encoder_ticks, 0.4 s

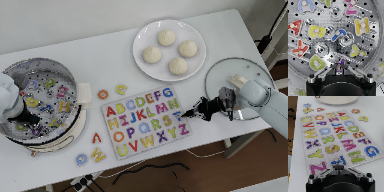R joints -30 36 -28 71 26 4 -52, 461 -221 14, 18 69 -70, 97 -24 1, 0. L joints 120 77 -30 -86 -132 29 20, 503 299 156, 0 0 -100, -48 -88 0, 8. Camera 118 33 1071, 40 -11 -91, -26 -96 0
1704,2454,1734,2852,2349,2091,1454,0,3409,2925,1708,1074,543,2380,2273,8

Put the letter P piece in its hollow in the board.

1704,2454,1733,2851,2349,2087,1455,0,3336,2946,1711,1073,661,2420,2388,0
